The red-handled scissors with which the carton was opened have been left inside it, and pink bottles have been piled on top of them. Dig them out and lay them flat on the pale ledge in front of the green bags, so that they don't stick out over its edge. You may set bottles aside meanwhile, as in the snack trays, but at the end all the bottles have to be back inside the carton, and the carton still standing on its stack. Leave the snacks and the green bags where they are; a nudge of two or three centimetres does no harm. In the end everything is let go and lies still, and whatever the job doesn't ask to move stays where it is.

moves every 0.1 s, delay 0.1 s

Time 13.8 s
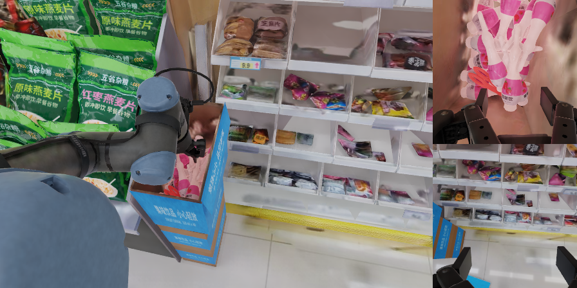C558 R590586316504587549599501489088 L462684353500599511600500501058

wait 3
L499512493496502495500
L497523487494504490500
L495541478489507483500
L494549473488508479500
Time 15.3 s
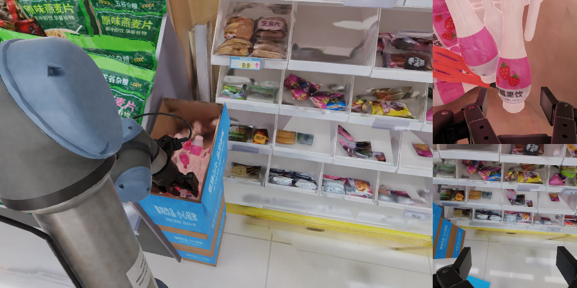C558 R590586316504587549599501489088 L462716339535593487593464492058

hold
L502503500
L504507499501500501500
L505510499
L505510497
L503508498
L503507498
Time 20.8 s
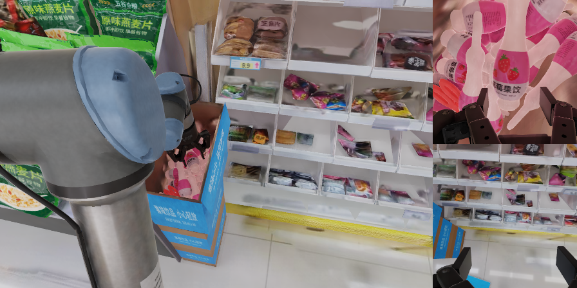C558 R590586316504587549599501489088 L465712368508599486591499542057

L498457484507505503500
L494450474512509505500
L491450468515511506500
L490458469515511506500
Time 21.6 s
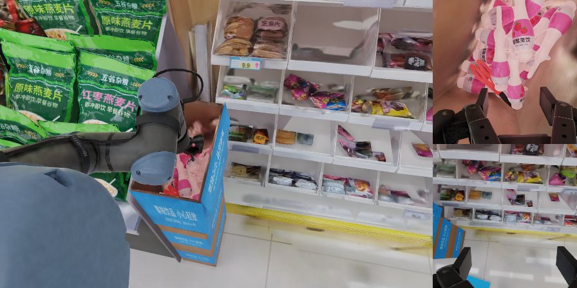C558 R590586316504587549599501489088 L460685353497599510597500525057

hold
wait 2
L497508507501500502465
L494515515503500504465
L490526527506500507466
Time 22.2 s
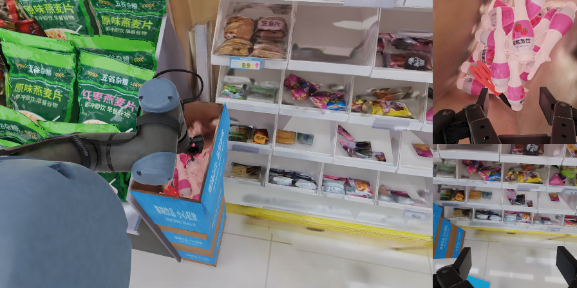C558 R590586316504587549599501489088 L460687354496599511597501525049

L489531532508500508481
L486538538510500510495
L485541541511500510500
L486541536509500509500
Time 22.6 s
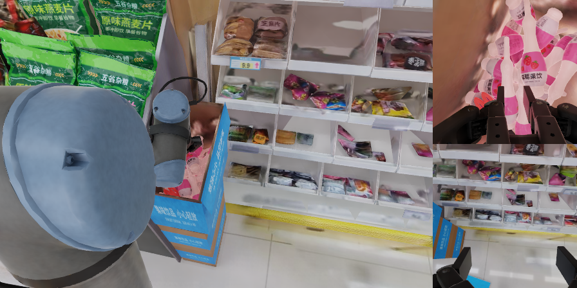C558 R590586316504587549599501489088 L455699366486597522596508526022

L488539529506500507500
L492532518503500504500
L494527513
L497514505
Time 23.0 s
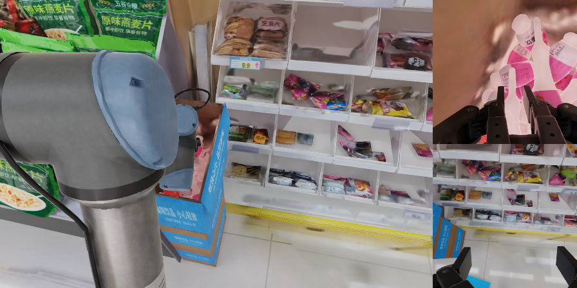C558 R590586316504587549599501489088 L451712376478593529595514527022

L498506503
hold
hold
L499503502500500500494
L498506504499500500494
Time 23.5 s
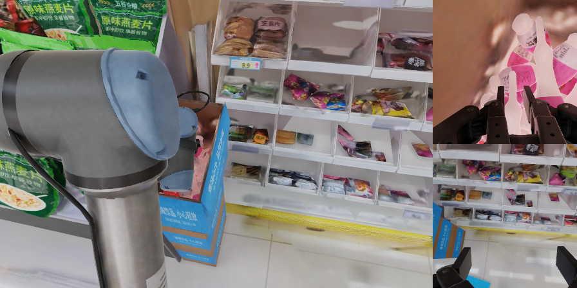C558 R590586316504587549599501489088 L450715377478593529595514527022

L498508506499501499494
L498508506
L498509505
L498509504499500500500
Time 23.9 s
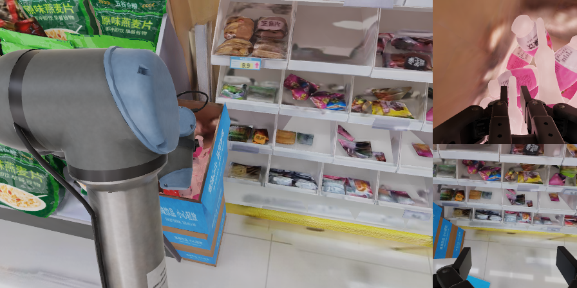C558 R590586316504587549599501489088 L450717379479594528596513526016

L498508503
L499506502
L499505502
L499504502
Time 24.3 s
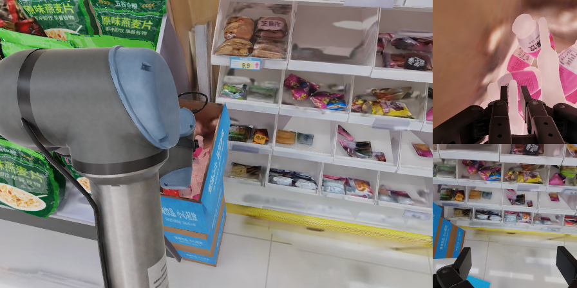C558 R590586316504587549599501489088 L449720380479594527596514526016

L499504502
L499504501
L499504501
L499503501
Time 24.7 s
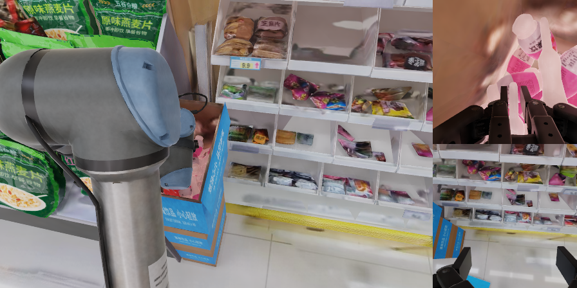C558 R590586316504587549599501489088 L449722380479594527596514526016

L500502501
hold
hold
hold
L499500501500500500484
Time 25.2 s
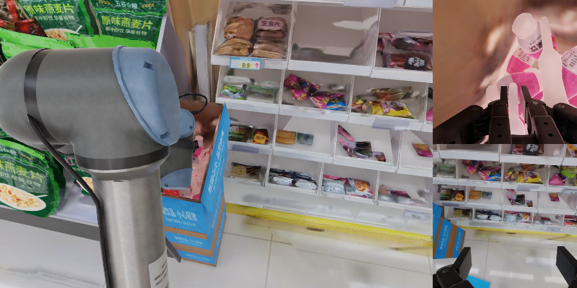C558 R590586316504587549599501489088 L449722380479594527596514526016

L499499501500500500484
L500499500500500500485
L500500500500500500490
L502487498500501500490
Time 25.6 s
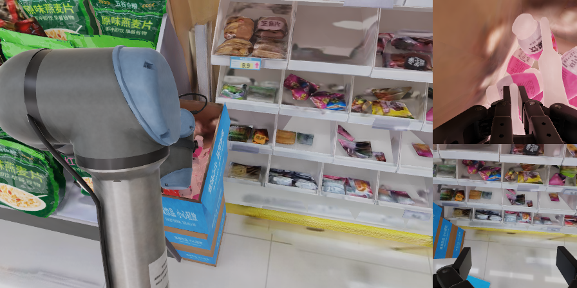C558 R590586316504587549599501489088 L449722380479594527596513526010

L505474496500502500490
L509467499501508500490
L513470503501514501490
L516479509501523501490
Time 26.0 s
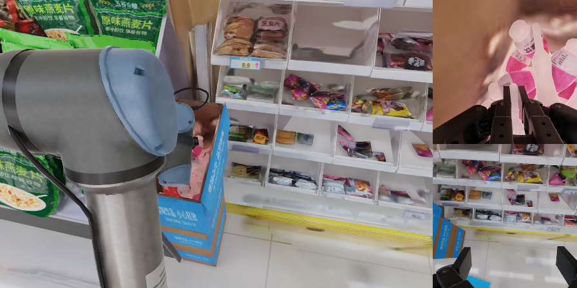C558 R590586316504587549599501489088 L451714380481594529597514520010

L518485513501529501490
L520490519501536501490
L521489523502539501490
L520489522502537501490
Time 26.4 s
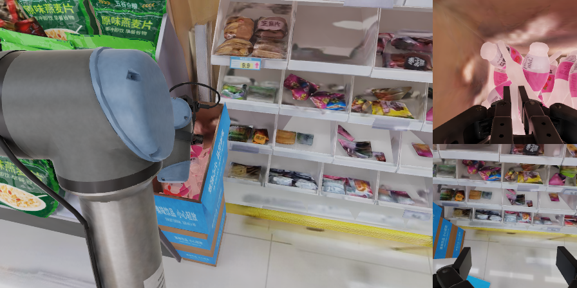C558 R590586316504587549599501489088 L457709385492593535597515482010

L518491519502533501490
L513498516501525501490
L511505515501520501490
L506511510500511501490
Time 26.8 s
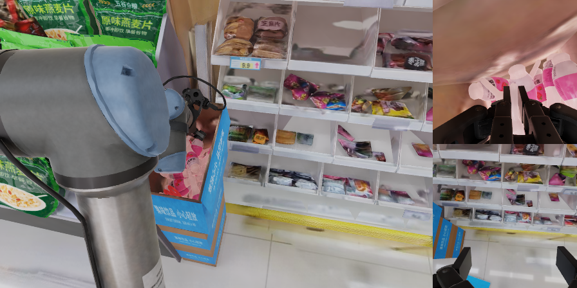C558 R590586316504587549599501489088 L464707393506593537581517444010

L504512506500505500490
L502509504
L502508503
L500504502
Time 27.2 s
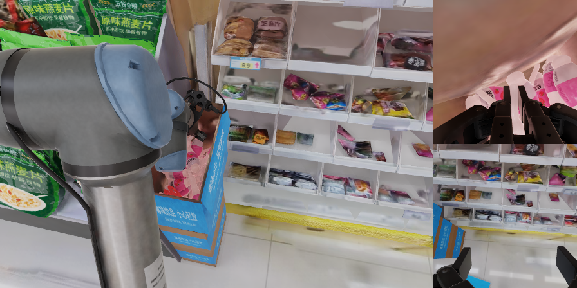C558 R590586316504587549599501489088 L465711395508593537579517441010

hold
hold
hold
L501499499507502495490
L501499497514504490490
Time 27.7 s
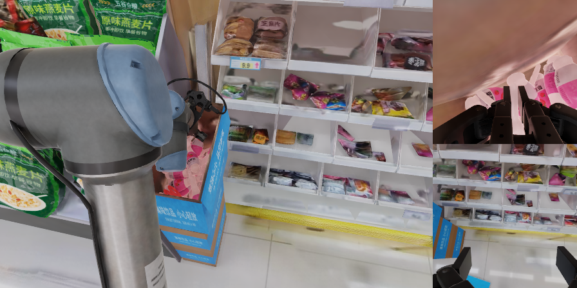C558 R590586316504587549599501489088 L465711395509592538579517441010

L500500496512504491490
L500501498505502496490
hold
hold
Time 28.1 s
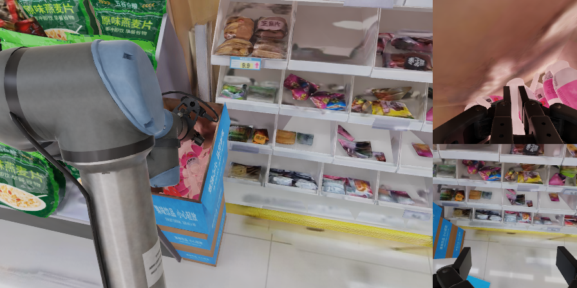C558 R590586316504587549599501489088 L465711394518586548578518440010

hold
hold
L500500499500500500534
L500500499500500500534
L498496498498494500534
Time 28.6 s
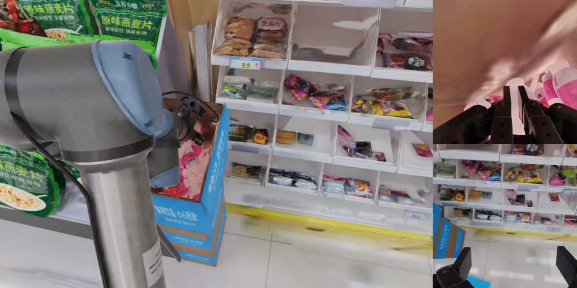C558 R590586316504587549599501489088 L465711394518586548578518440015

L496492497497489500524
L494484495495480500512
L492480493494475500500
L489475491492467500500
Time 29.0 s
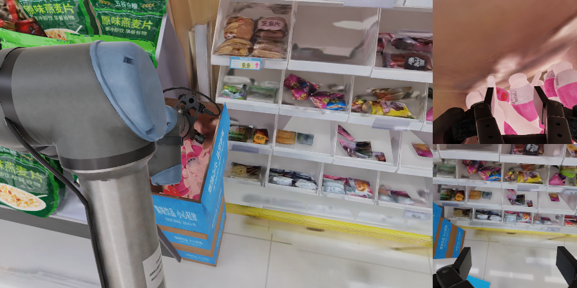C558 R590586316504587549599501489088 L463708393510588546587515453044

L488473490492464500500
L489475485492463500500
L491480479492465500500
L494488469492466500500
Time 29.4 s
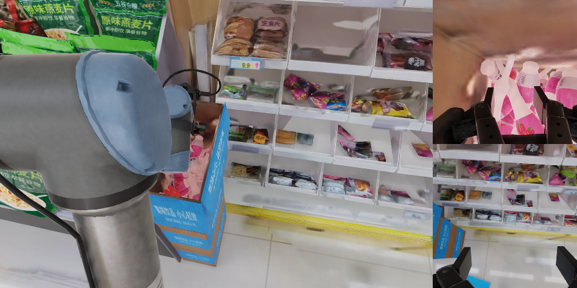C558 R590586316504587549599501489088 L459700388491593536599512495044

L496492462492466500500
L498499449492463500500
L499502441491461499500
L500504439491461499500
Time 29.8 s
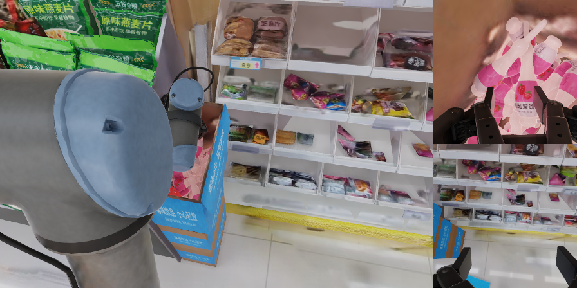C558 R590586316504587549599501489088 L457698372478596518591514538044

L500503442491463500500
L500502453493470500500
L500502461495476500500
L501501479497487500500
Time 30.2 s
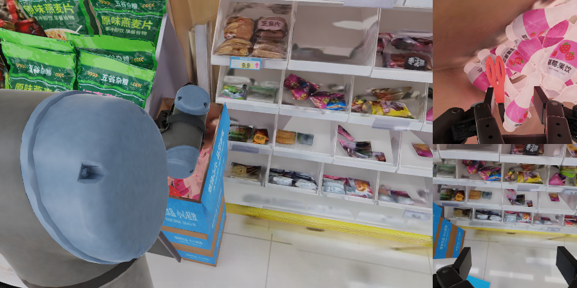C558 R590586316504587549599501489088 L457700353475597497567519572044

L500500491499494500500
hold
hold
hold
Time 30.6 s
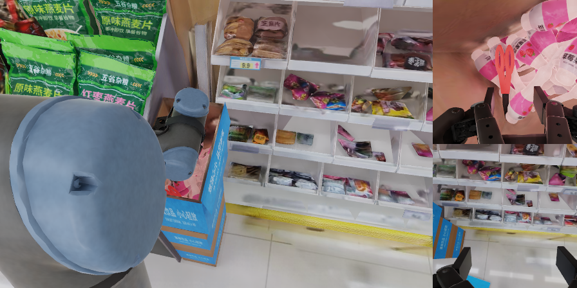C558 R590586316504587549599501489088 L457700349476597494560520577044

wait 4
L498509498499500501500
L495519496
L492534493498500502500
L490541491497500502500
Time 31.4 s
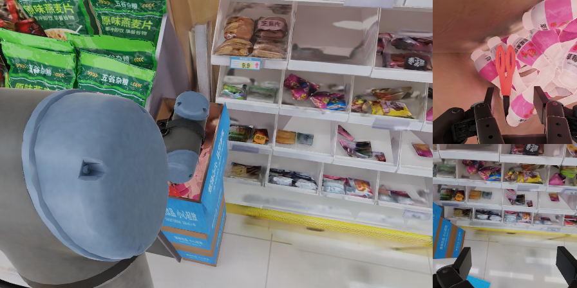C558 R590586316504587549599501489088 L456706348475597493560521577044

L489544491497499502500
L489542492498499502500
L491534494
L493528496
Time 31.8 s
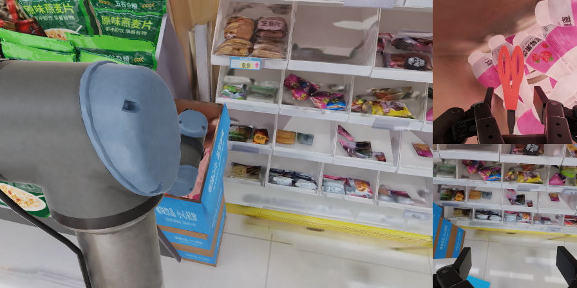C558 R590586316504587549599501489088 L452719345473596490559524577044

L496515498
L498507499
hold
hold
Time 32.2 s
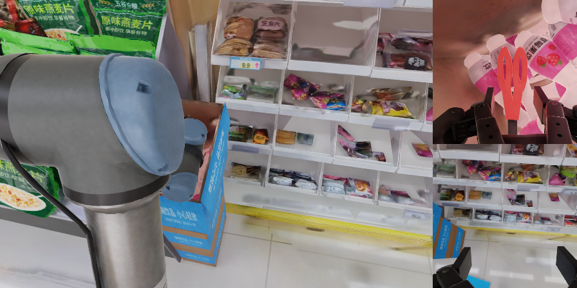C558 R590586316504587549599501489088 L451724345473596490559525577044

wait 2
L498504500
L497507500501501499500
L496510499
L497510499
L497510499
L497510499
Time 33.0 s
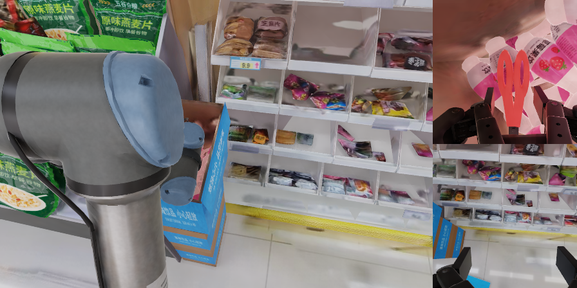C558 R590586316504587549599501489088 L450727344473596491560524577044

L498508499
L499507499
L499505499
L499505499
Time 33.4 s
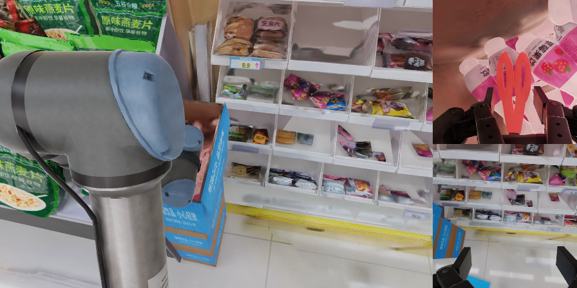C558 R590586316504587549599501489088 L449730344473596491560524577044

L499504499
L499504499
L499504499
L499505499
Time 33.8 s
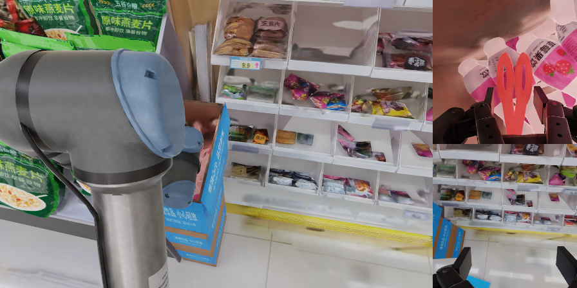C558 R590586316504587549599501489088 L449731344473596491560524577044

L499503500
L500502500
hold
hold
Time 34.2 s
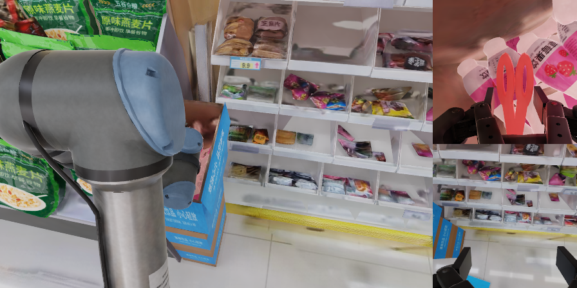C558 R590586316504587549599501489088 L448732344473596491560524577044

L500500500501500500460
L500500500501500500460
L500500499500500500460
L500500499499500500463
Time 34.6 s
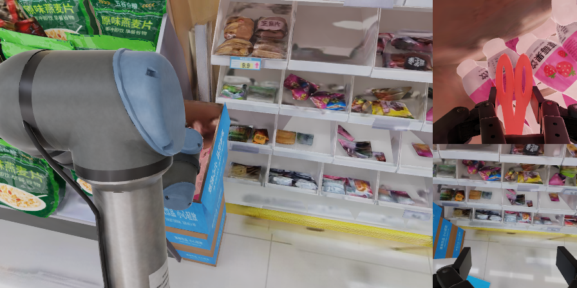C558 R590586316504587549599501489088 L448732344473596492560523577037

L498494503502503501463
L496488507505506503463
L493475513509510506490
L492467517511512508490
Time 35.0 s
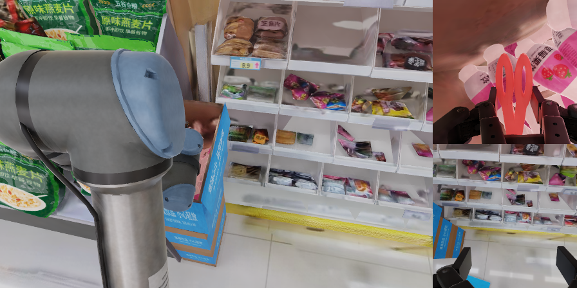C558 R590586316504587549599501489088 L447728346470595498564521574037

L496452516509508507490
L501444514506504505490
L506438511503500503490
L507438511502499503490
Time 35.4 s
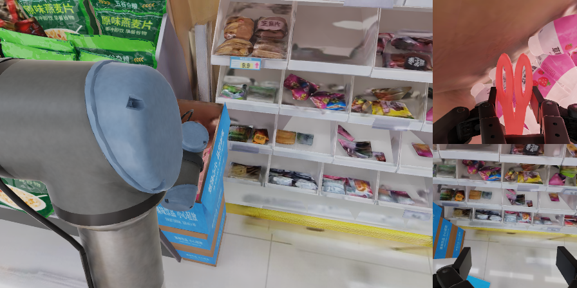C558 R590586316504587549599501489088 L446709351463592509568520571037

L507446509501498502490
L506453508501498502490
L504474505
L502488503
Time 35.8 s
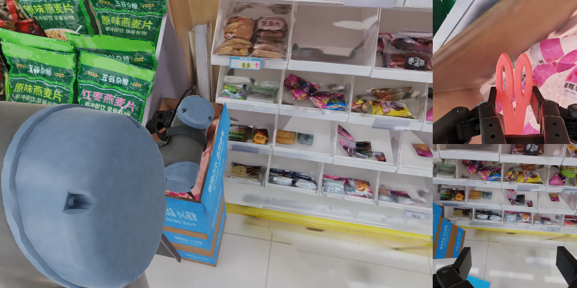C558 R590586316504587549599501489088 L448694354461592509566521572037

hold
hold
L500487499501499498490
L499475498502498496490
L497456495504496493490
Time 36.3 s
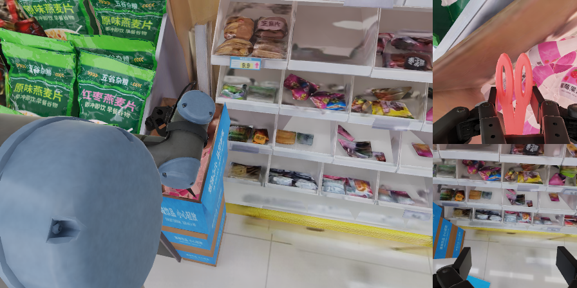C558 R590586316504587549599501489088 L449690354461592509565520573037

L496448493505495491490
L490443488506494489490
L486446486506493488490
L478458481506493487490
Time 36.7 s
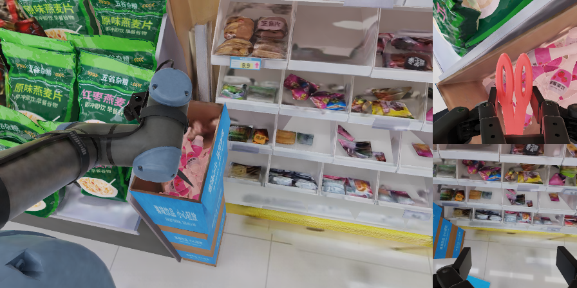C558 R590586316504587549599501489088 L446671351472595513562508578037

L474468480505493486490
L463485474505493485490
L458494471505493484490
L450509467505493484490
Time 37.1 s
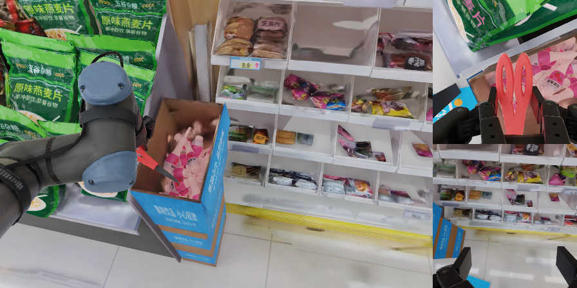C558 R590586316504587549599501489088 L435661343488598518554492583037

L447517466504493484490
L445525466504493484490
L445527467504493484490
L447533474504493486490
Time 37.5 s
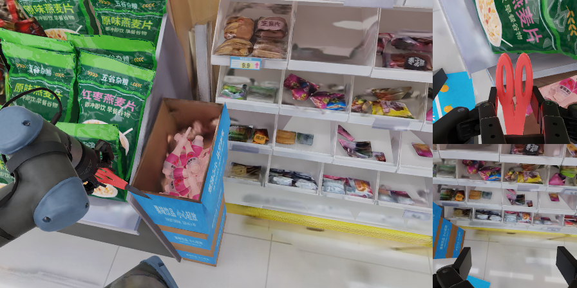C558 R590586316504587549599501489088 L413669329508597524542475587037

L448538479504494488490
L453548489504494490490
L456552496505495492490
L464559508505495496490
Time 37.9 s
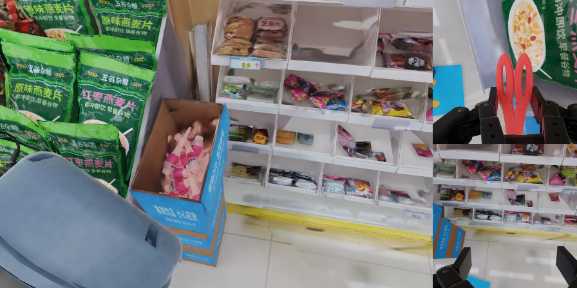C558 R590586316504587549599501489088 L395685324519594530531465589037

L468560514505496499490
L476558519504497500490
L479553519503497500490
L485542517502498501490
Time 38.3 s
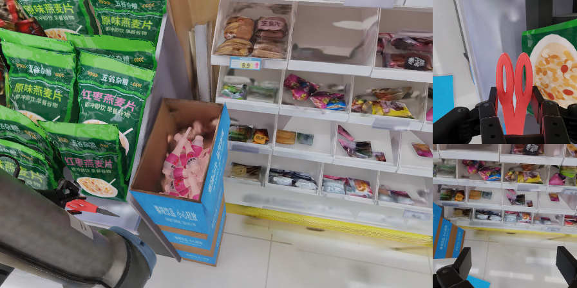C558 R590586316504587549599501489088 L384706330518592536527460588037

L489533514502498501490
L495516508
L498506504
hold
